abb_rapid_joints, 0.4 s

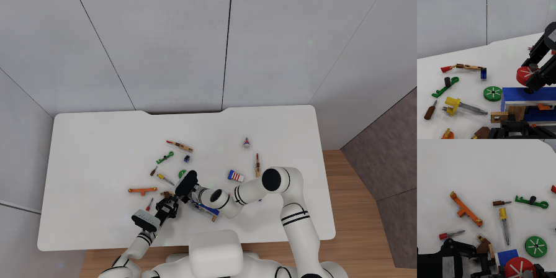R joints 98 102 -2 85 41 -30 -89, 313 108 102, 30 40 -87, 79 -61 -1, 43. L joints 21 -102 -48 -79 3 -17 162, 285 160 39, 75 -43 -50, -49 -87 1, 24. Camera 68 22 1350, 34 -1 -94, -3 -100 0
T_ROB_R: MoveAbsJ [98.1,102.0,-2.1,85.5,40.7,-30.4,-88.8], vmax, fine, tool0;
T_ROB_R: g_MoveTo 43.2;
T_ROB_L: MoveAbsJ [20.5,-102.4,-47.8,-79.2,3.1,-16.9,161.5], vmax, fine, tool0;
T_ROB_L: g_MoveTo 23.8;

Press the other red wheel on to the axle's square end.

T_ROB_R: MoveAbsJ [96.9,102.7,-2.5,84.5,39.4,-30.1,-88.8], vmax, fine, tool0;
T_ROB_R: g_MoveTo 27.0;
T_ROB_L: g_MoveTo 6.6;
